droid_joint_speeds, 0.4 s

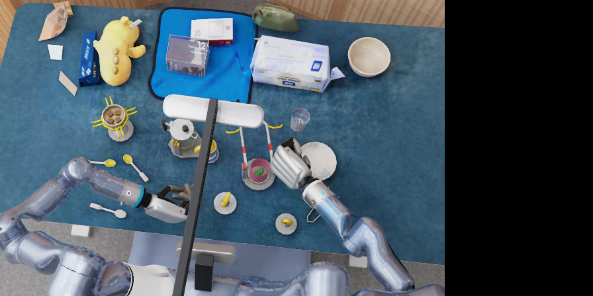R joints 1 -89 52 -109 8 -5 156, 389 -195 132, 46 -26 -85, 41 91 -5, 33, tips -17 98 120, -32 128 137, -27 82 75, -44 82 67, -61 88 57. L joints -18 -95 -57 -83 58 -63 187, 275 92 57, 55 -8 -83, -61 -71 -33, 13, tips 28 97 108, 58 117 132, 54 83 87, 90 89 99, 80 91 59. Camera -82 -48 1505, 32 3 -95, 11 -99 0

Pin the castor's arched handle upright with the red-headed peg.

[0.76, 0.17, -0.05, 0.14, 0.21, 0.33, 0.24, 0.71, 0.000, 0.000, 0.000, 0.000, 0.000, 0.000, 0.000, 0.000, 0.000, 0.000, 0.000, 0.000, 0.000, 0.000, 0.000, -0.36, 0.07, 0.10, -0.23, 0.32, 0.25, -0.26, 1.00, 0.000, 0.000, 0.000, 0.000, 0.000, 0.000, 0.000, 0.000, 0.000, 0.000, 0.000, 0.000, 0.000, 0.000, 0.000]
